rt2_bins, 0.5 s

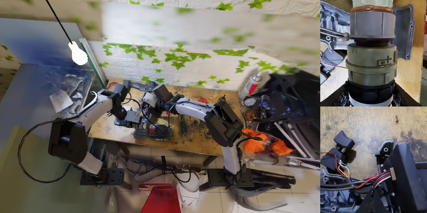R 343 87 59, 23 60 -77, 93 -37 -1, 0. L 255 187 73, -5 -25 -97, -98 18 1, 42. Camera -112 5 906, 49 3 -87, 1 -100 -2

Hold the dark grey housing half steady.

0 126 123 120 128 128 128 255 128 128 128 128 128 128 255
